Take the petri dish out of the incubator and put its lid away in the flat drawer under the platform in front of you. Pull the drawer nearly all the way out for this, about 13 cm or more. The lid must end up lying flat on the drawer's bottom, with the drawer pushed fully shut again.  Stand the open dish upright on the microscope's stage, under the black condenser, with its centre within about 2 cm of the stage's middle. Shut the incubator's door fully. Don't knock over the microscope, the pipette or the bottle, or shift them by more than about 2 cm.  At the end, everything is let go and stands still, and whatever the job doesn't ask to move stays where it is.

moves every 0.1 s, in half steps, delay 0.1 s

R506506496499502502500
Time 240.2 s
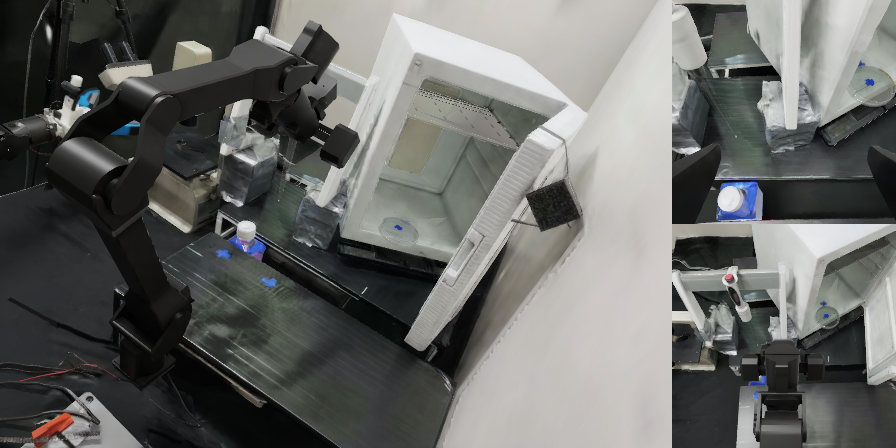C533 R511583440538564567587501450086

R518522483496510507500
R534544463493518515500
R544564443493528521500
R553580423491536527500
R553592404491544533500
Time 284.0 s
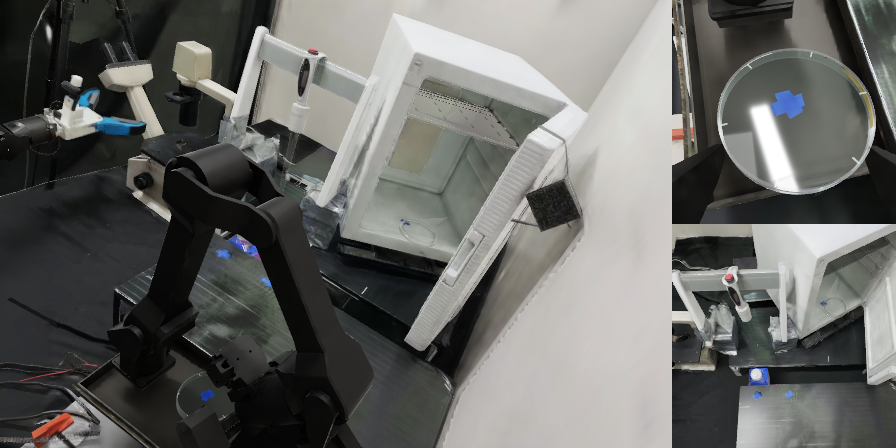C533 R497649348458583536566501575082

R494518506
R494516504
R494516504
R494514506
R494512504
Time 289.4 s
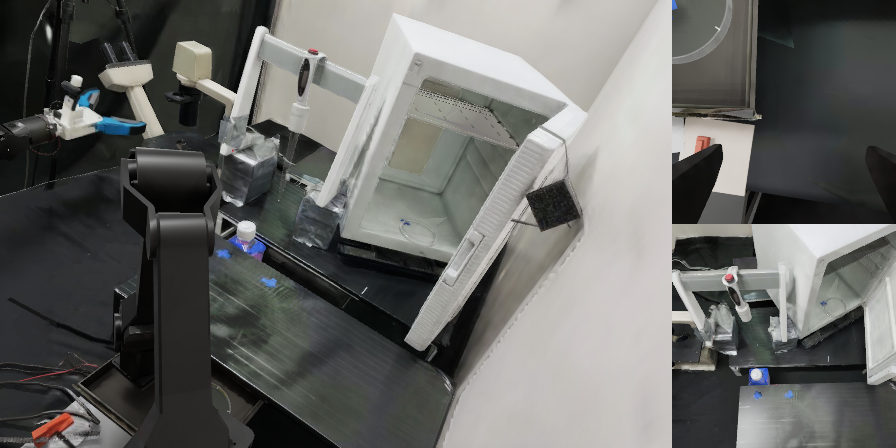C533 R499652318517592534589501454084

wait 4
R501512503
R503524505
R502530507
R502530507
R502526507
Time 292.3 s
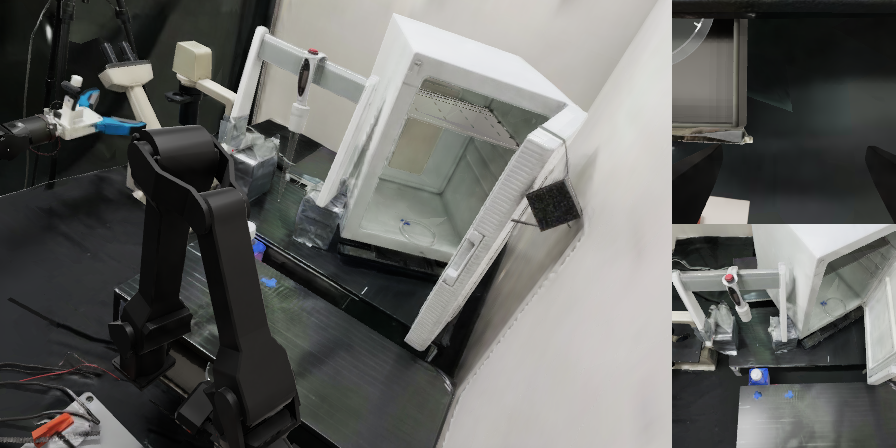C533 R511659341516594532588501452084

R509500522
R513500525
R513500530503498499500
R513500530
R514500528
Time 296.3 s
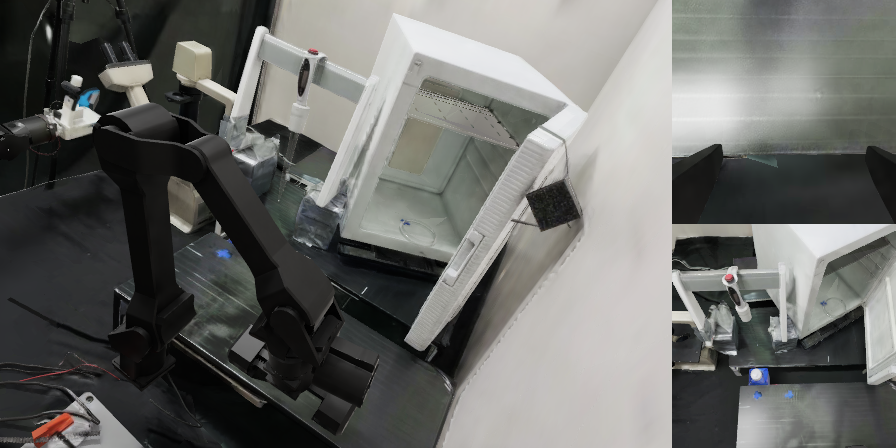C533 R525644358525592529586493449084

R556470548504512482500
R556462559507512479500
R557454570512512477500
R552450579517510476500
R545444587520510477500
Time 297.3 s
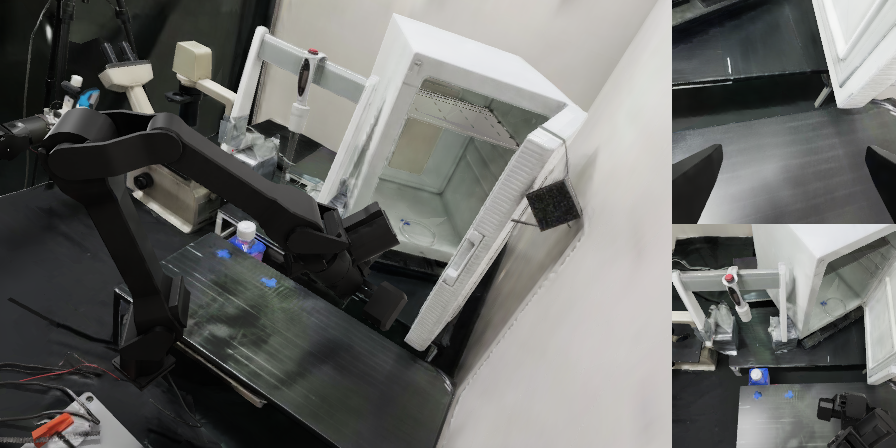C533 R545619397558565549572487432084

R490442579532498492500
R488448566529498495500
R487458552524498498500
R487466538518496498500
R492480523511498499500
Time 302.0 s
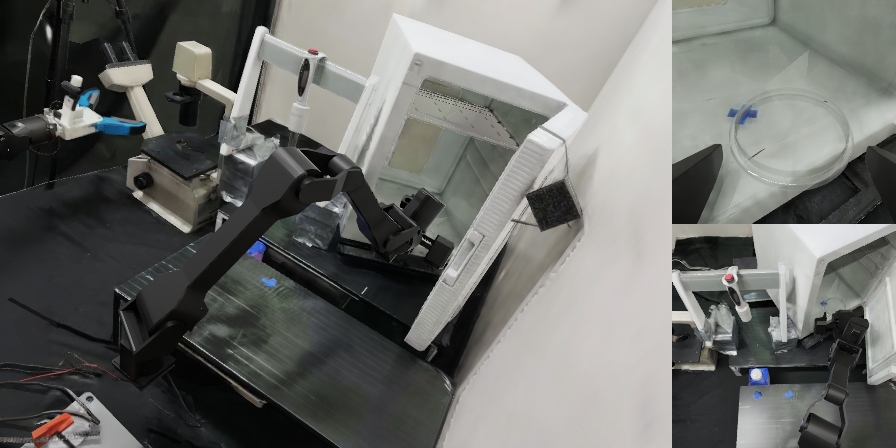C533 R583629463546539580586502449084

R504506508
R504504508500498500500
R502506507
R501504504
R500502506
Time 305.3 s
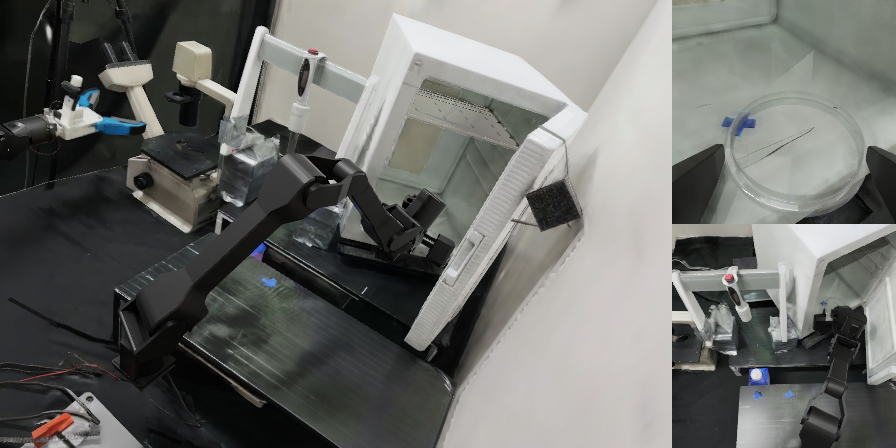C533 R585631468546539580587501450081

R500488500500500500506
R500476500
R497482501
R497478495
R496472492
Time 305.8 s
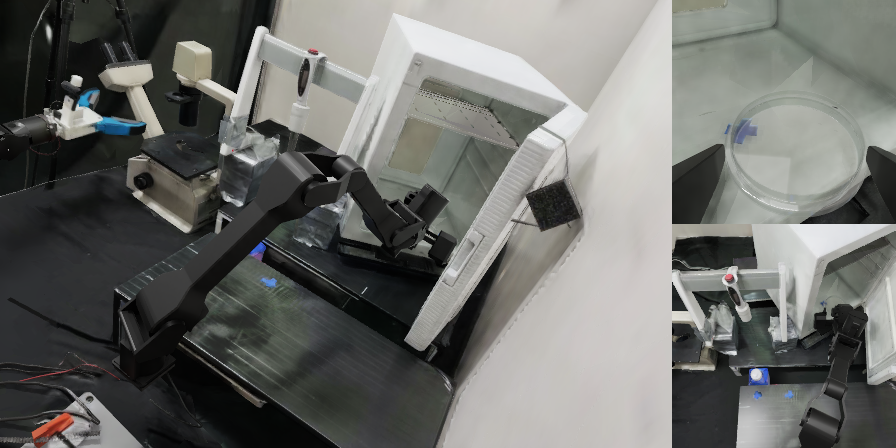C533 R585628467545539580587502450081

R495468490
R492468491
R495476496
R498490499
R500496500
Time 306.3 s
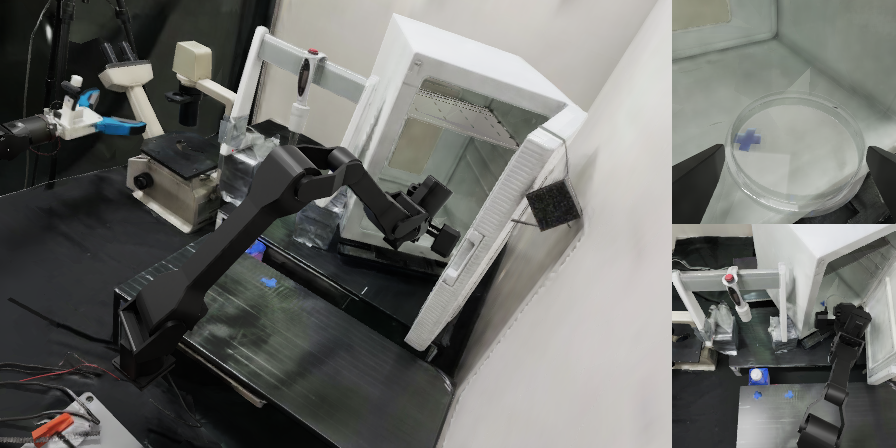C533 R584623465546539580586502450081

hold
hold
R500496500
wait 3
R497494497
R493488483500504500500
R482474465500506500500
R471468448500508500500
R462458432501510498500
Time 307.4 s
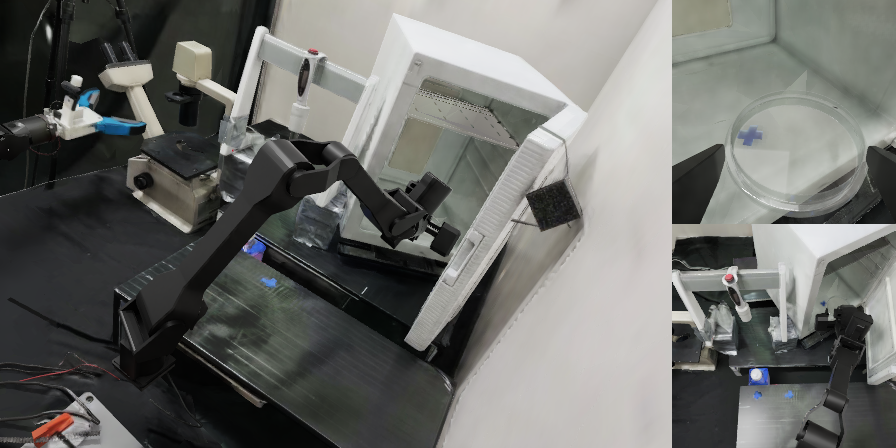C533 R580618459548539578585501447081

R452460418500512500500
R441466411500514500500
R431472405500514500500
R423484402500516500500
R418492405500516500500
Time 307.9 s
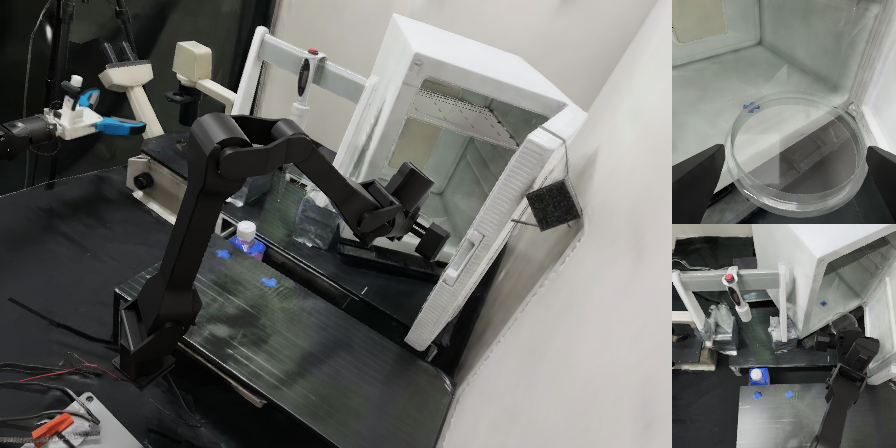C533 R565609437557538572578501438081

R416506406500516500500
R416518412500514500500
R421526421500514500500
R429532430500512500500
R439536442500512500500
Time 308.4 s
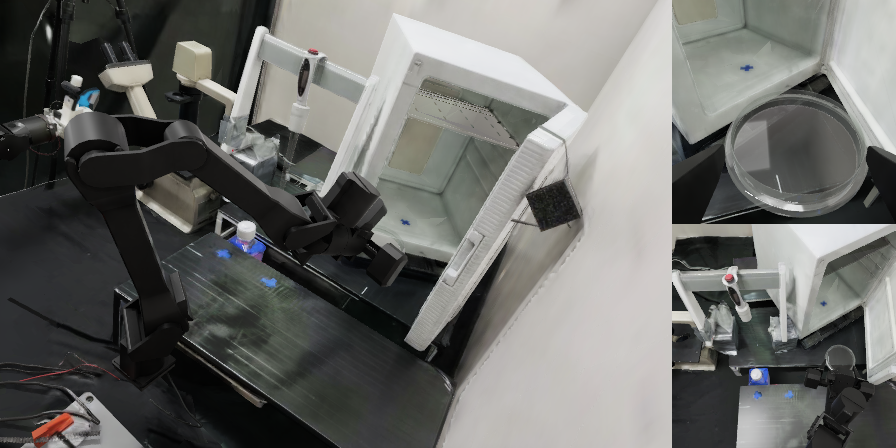C533 R545612415566538565570500428081

R452536454500510500500
R465528467500506500500
R481514481
R492506493
hold
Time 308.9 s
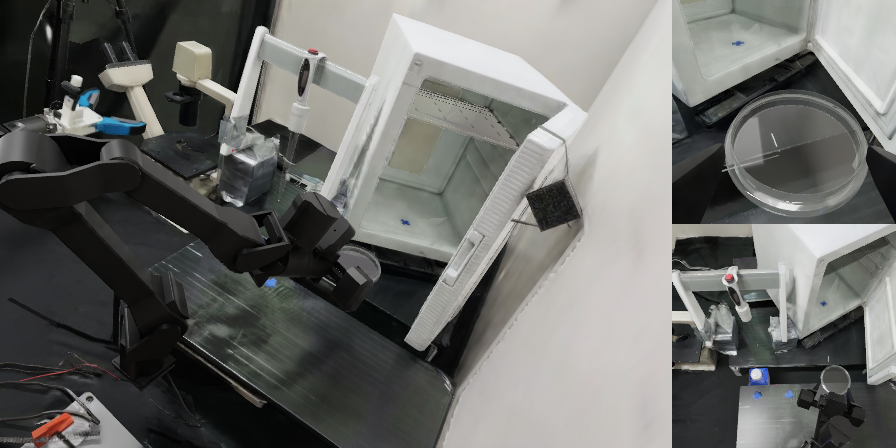C533 R538618408569538561566501425081

hold
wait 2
R499500504
R493502515499498502500
R483502532499492502500
R474504546500486500500
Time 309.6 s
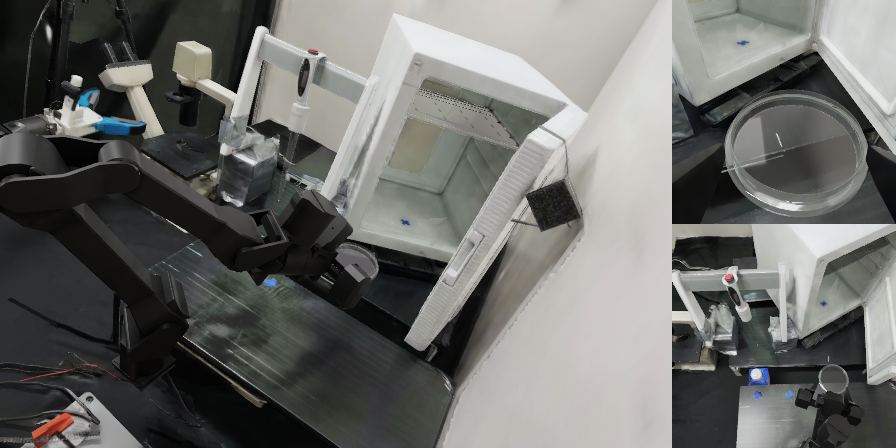C533 R536618411568538563568500427081

R466504558500482500500
R456506569499480502500
R442506580499476502500
R430506584499474502500
R418504586500470500500
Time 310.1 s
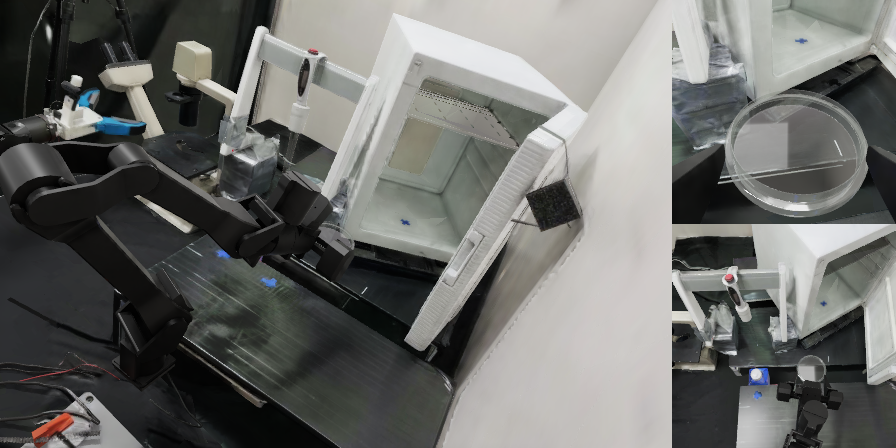C533 R523619429554539575581501441081

R406504584500468500500
R393506580498468499500
R382506576500468500500
R375506565500468500500
R370504555500466500500
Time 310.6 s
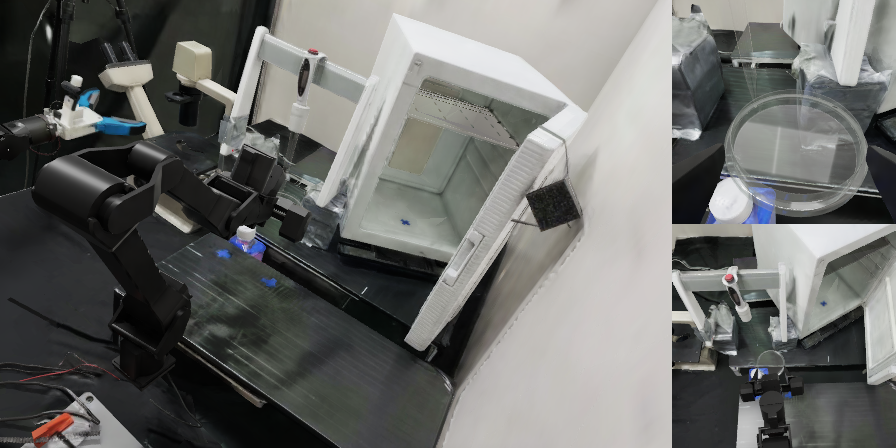C533 R495621448531539587594500466081

R367504544500468500500
R367504531500468500500
R369504519502470501500
R374504510502472501500
R386504502502476501500
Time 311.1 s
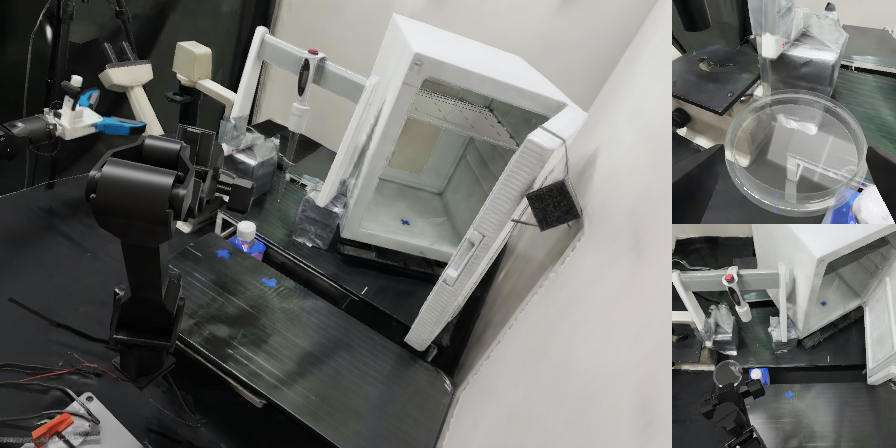C533 R462622455506539592600500494081

R401502494503478499500
R413502490502480501500
R432504490500484500500
R450502492500490500500
R470500494500494500500
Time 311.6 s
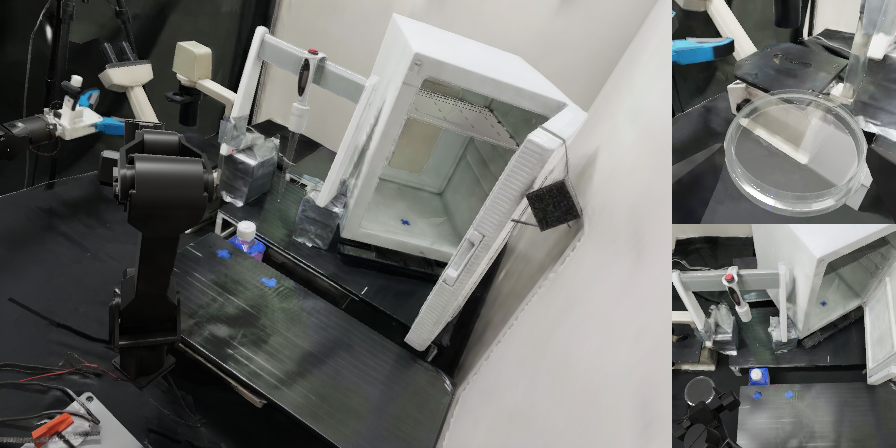C533 R442623453491538592600499510081

R488500498
hold
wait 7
R499500504
R496496520500502500500
R495492540500504500500
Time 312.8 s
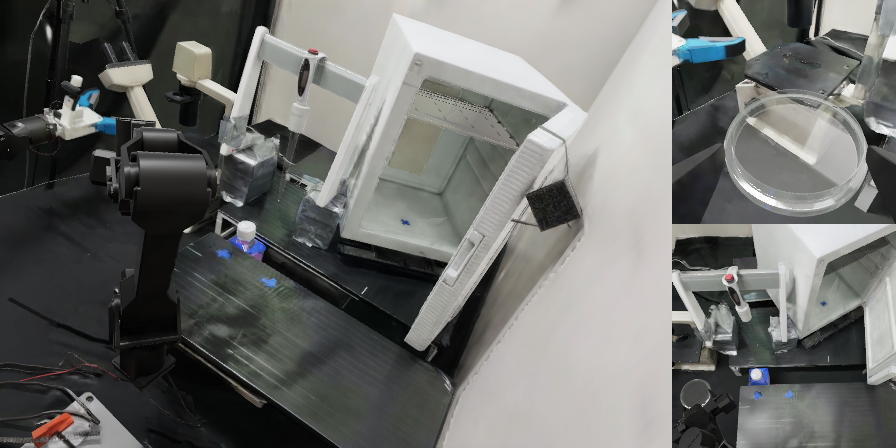C533 R440623454491538592599499510081

R492486563502508501500
R490492579501510498500
R489498589500510500500
R490508600500512500500
R490516606500512500500
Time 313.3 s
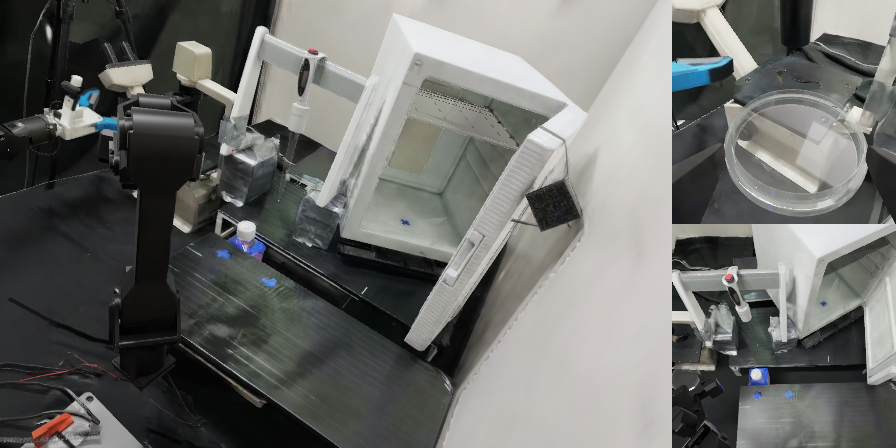C533 R437622474498538592600499502081

R492528605500514500500
R498536601500512500500
R498540592500512500500
R500544580500510500500
R501540566502508501500
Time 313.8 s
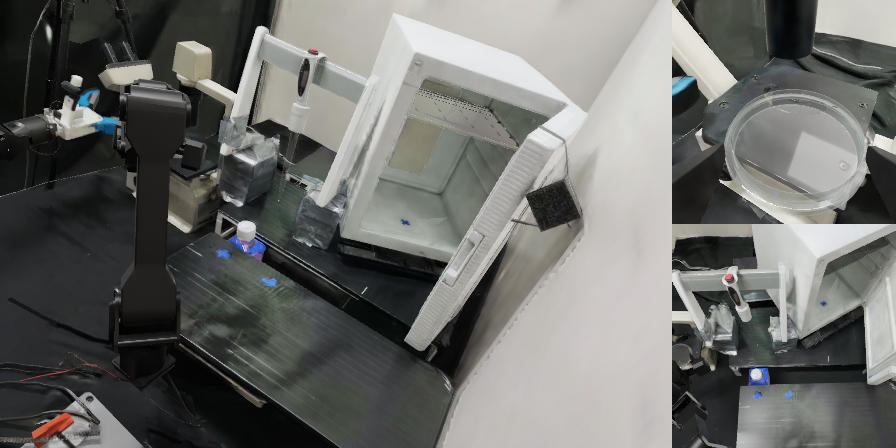C533 R436632498508539592600499492081

R503532547500506500500
R501518528
R501508511
R501504503
hold
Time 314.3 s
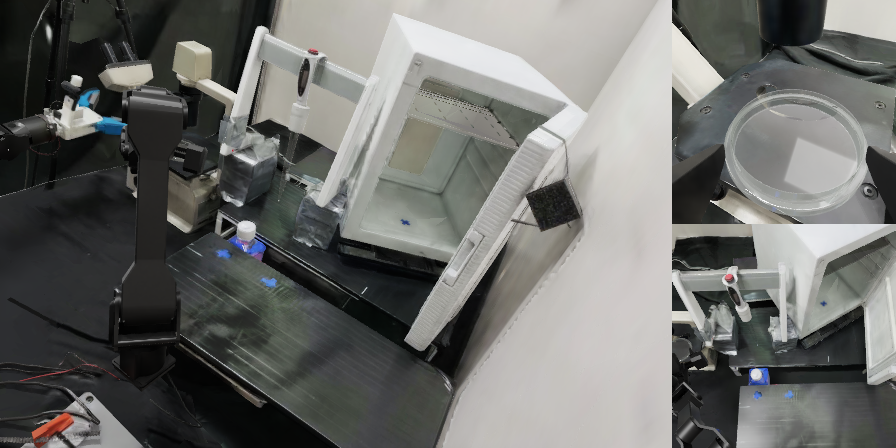C533 R436637504510539591599499489081

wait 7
R501504511500502500500
R503506522
R501506528502502501500
R502508524
R503506522500502500500
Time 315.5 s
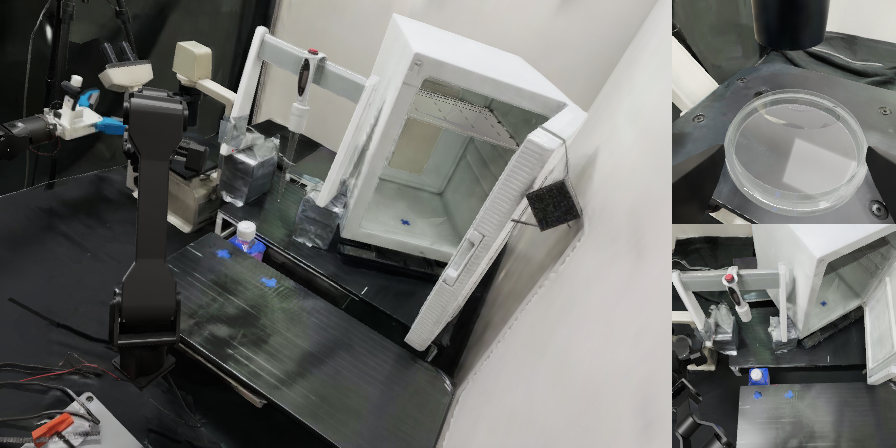C533 R437638509512538592599499488081

R502504520
R502504518500502500500
R505504516
R501504515
R501504515
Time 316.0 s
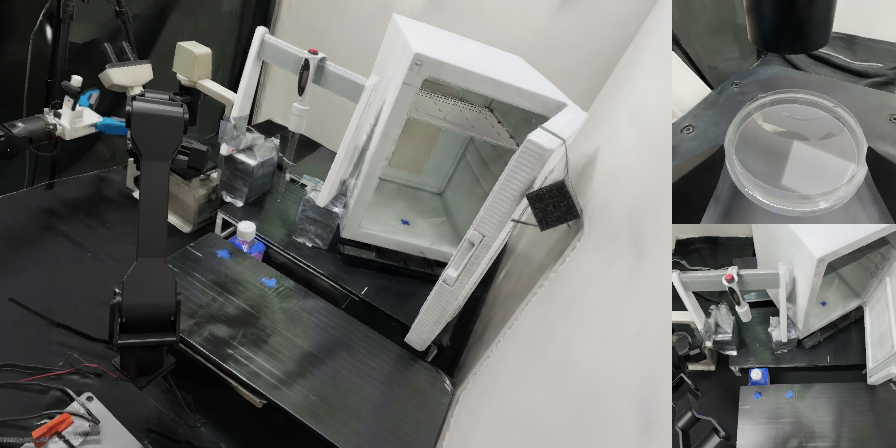C533 R437640513513539591599499487081

R500502513500502500500
R501504511
R501502511
R502500511
R502502507
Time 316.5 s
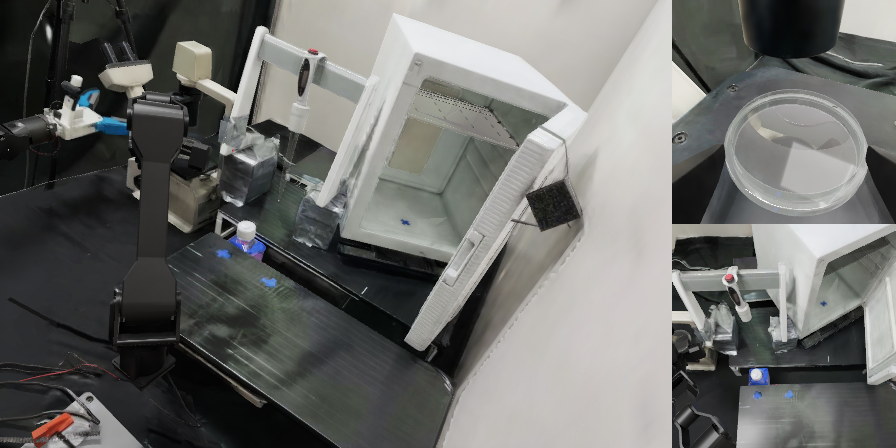C533 R438640516514539591599499486081

R497502508
R499504508
R499504508501502498500
R501504509
R503502509
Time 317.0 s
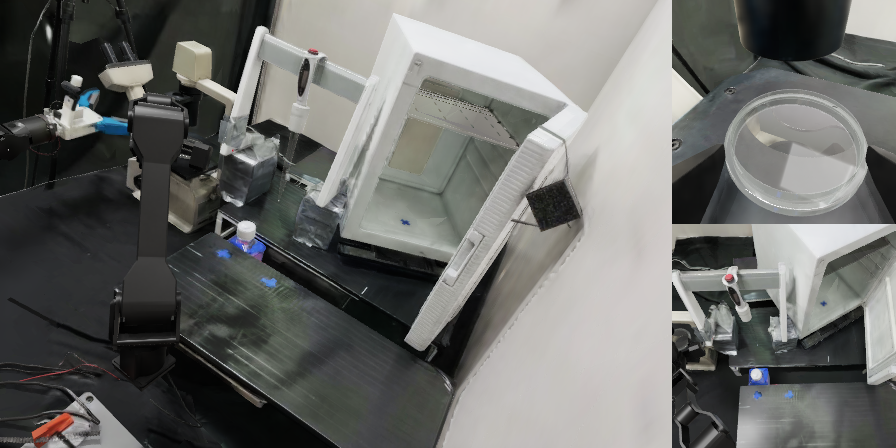C533 R438641518515538591599499485081

R503502509
R501504509
R502502507
R501500504
R500504500
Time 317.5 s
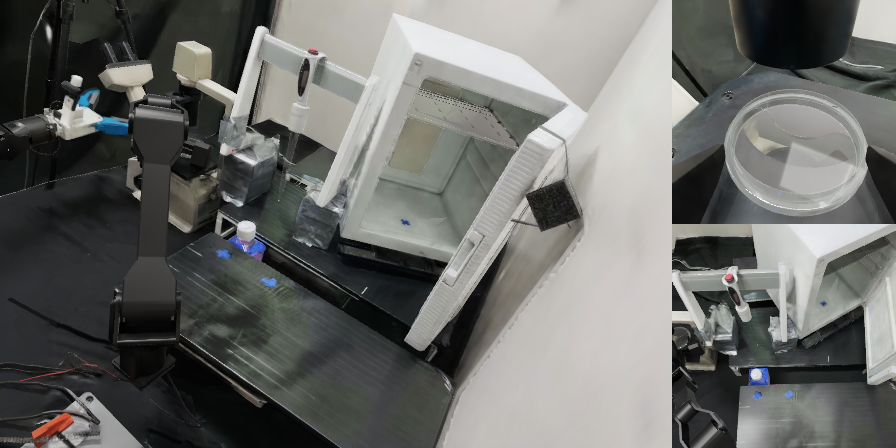C533 R438641520515538591599499485081

hold
hold
R500504500
hold
hold
R500500500500500500514
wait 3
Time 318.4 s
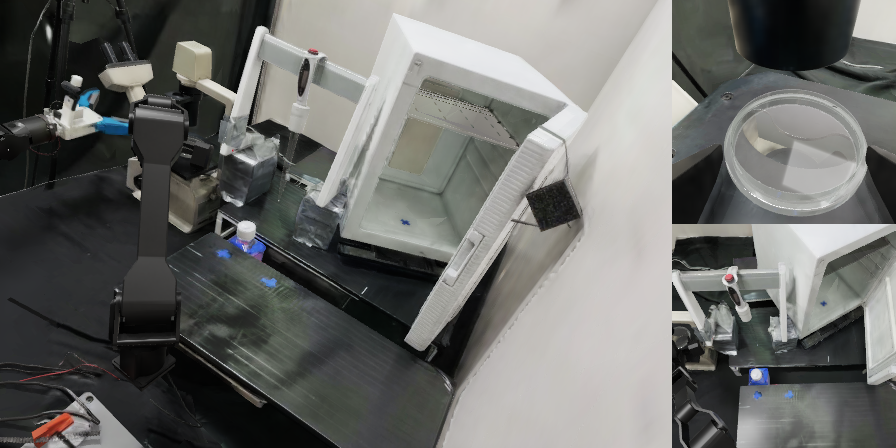C533 R438641520515538591599499484084

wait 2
R499498489
R496494480
R498496476
R496494480500498500500
R498494482
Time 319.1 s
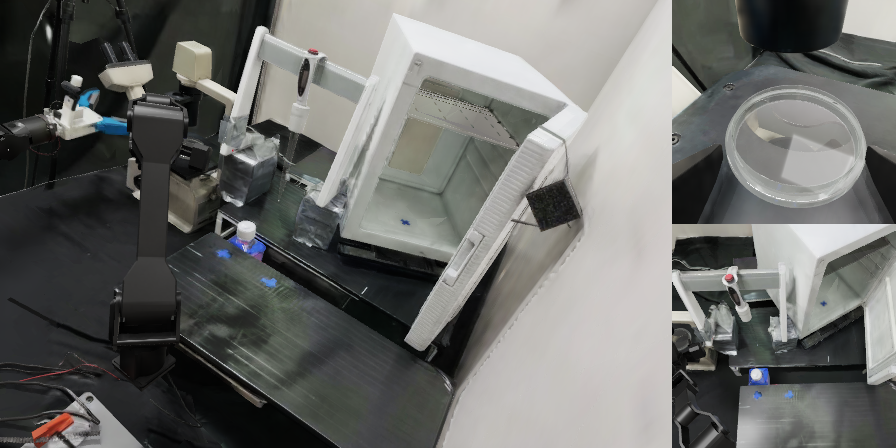C533 R438642516515539591599498485084

R497490484
R496490486501498503500
R499492485
R500492487
R501490490
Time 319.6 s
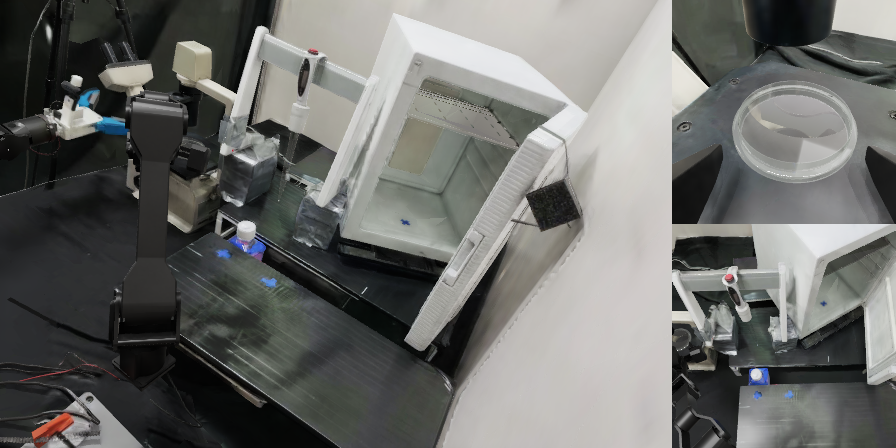C533 R437640512513539591599499486084

R499492491
R499494491501498498500
R499494491
R499494491
R498494493
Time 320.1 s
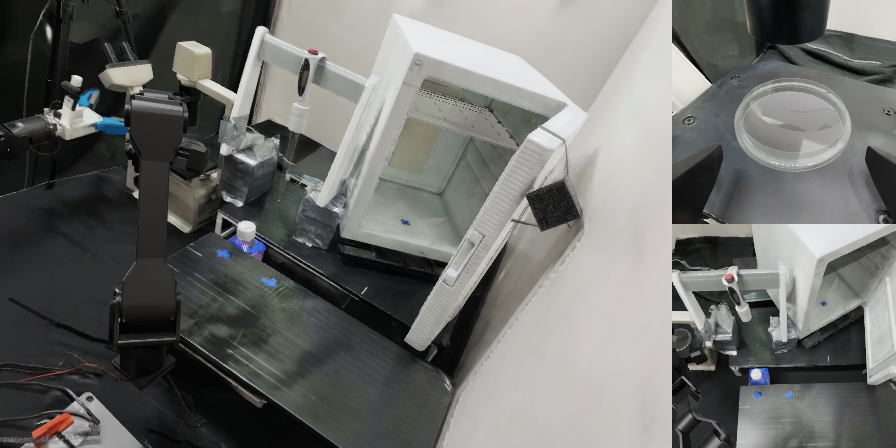C533 R437639510513539591599498487084

R500492494
R500492494
R499490491
R499492491
R499494491502498501500
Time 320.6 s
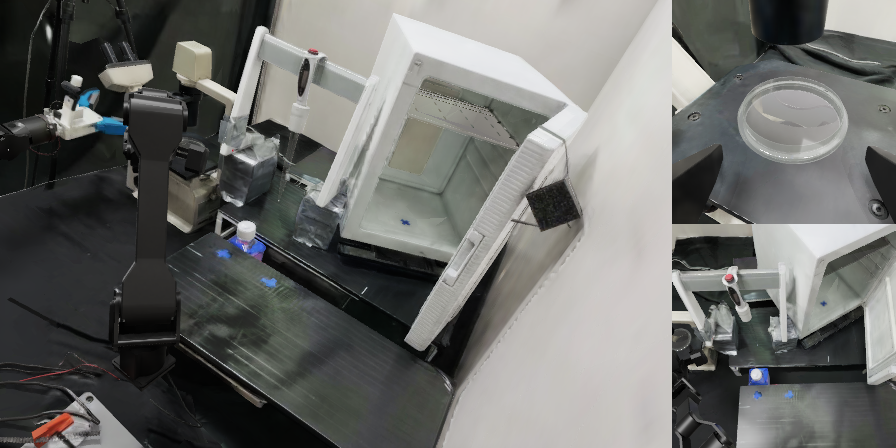C533 R437639508513539591599498487084

R500494494
R499494497
R498496499
R500494500
R502494501
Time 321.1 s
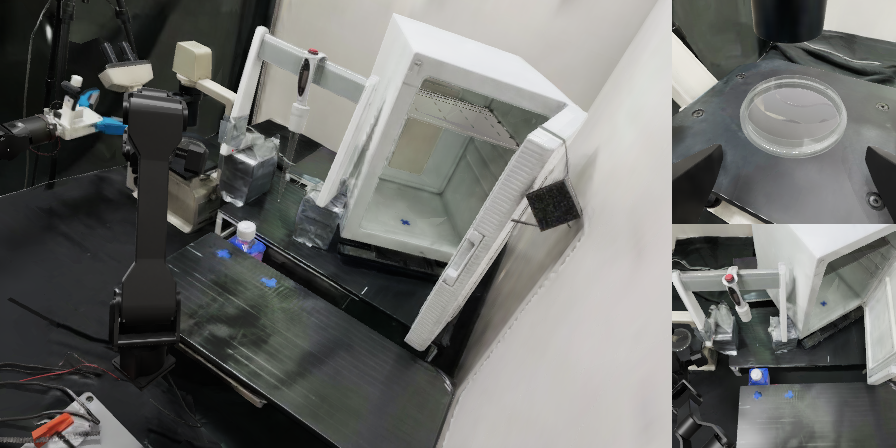C533 R437638507512539591599499488084

R500496500
R499496502
hold
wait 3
R499498496
R499484485500498500500
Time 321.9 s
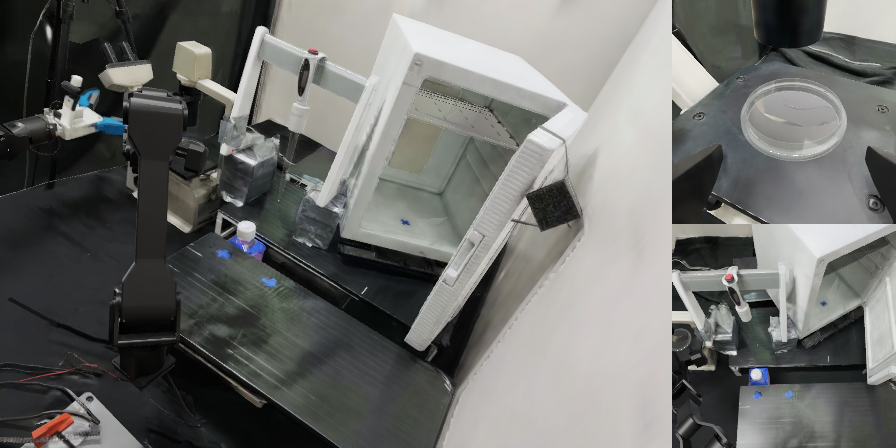C533 R437637507512538592599499488084

R498474468500496500500
R500460451500492500500
R500450437500492500500
R499448422500490500500
R502454408500488500500
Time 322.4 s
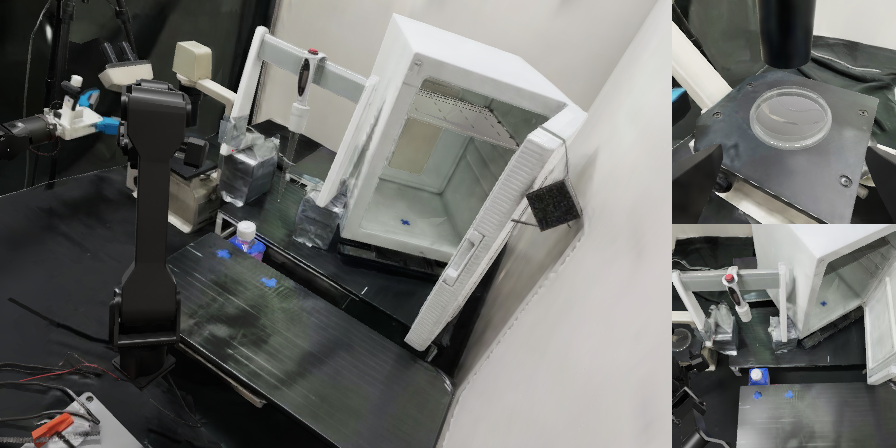C533 R437626494507538592600499493084

R505458398500486500500
R509466393500486500500
R510478389500488500500
R512490390500488500500
R513502393500488500500
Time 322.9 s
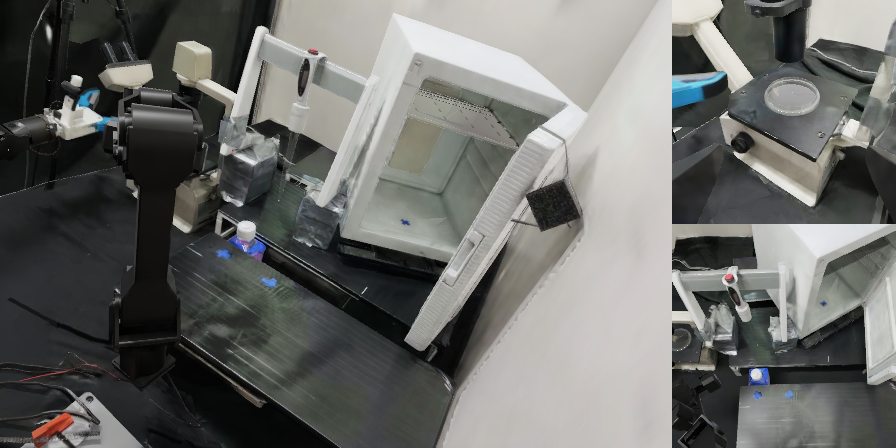C533 R439618467497537593600500504084

R513510399500488500500
R513516411500488500500
R510522425500490500500
R510524440500492500500
R506520456500494500500
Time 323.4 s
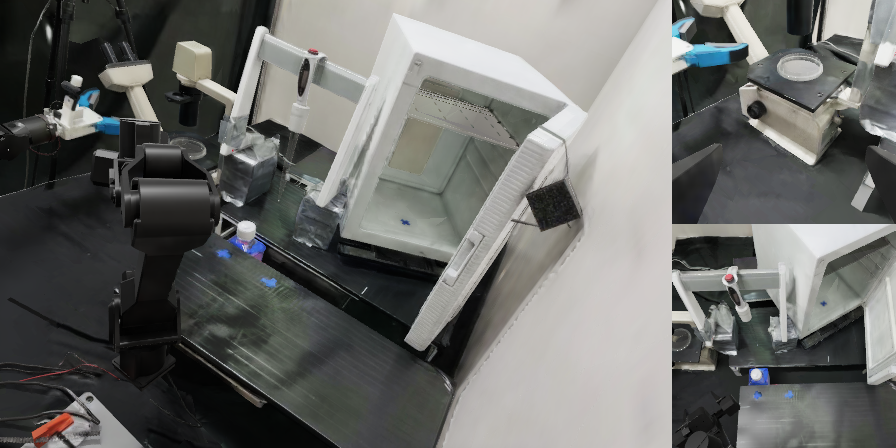C533 R442621446488536592599500513084

R505512474
R499506489
hold
hold
hold
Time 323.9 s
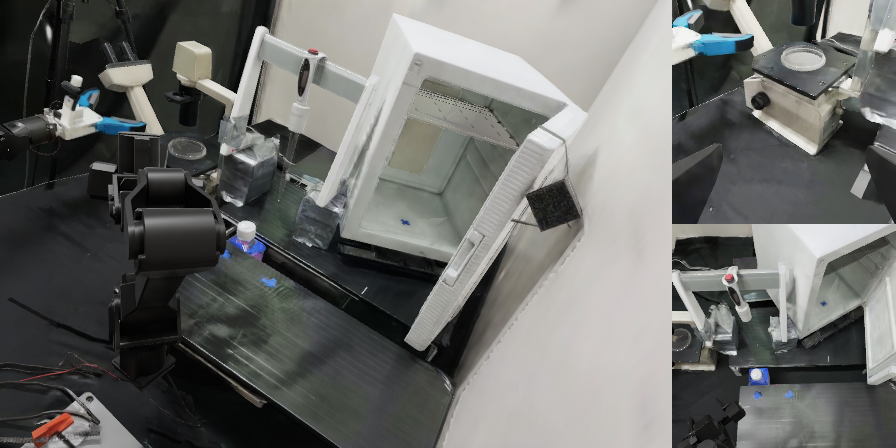C533 R443622443486536592599500515084

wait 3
R503500503
R513498506500502500500
R526498511500508500500
R537496517500512500500
R552496520502516501500
R566494524501518503500
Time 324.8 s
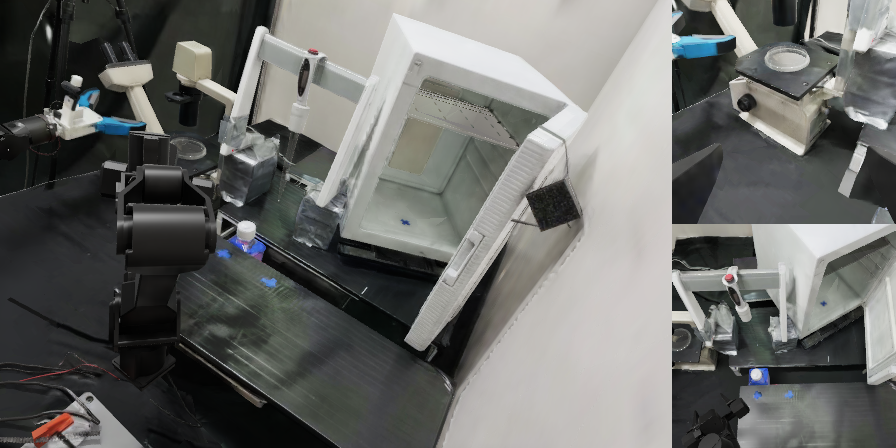C533 R450622446494536593600500506084

R578492524501520503500
R590494522502524501500
R602492517502526501500
R612492512502528501500
R623490505504530501500
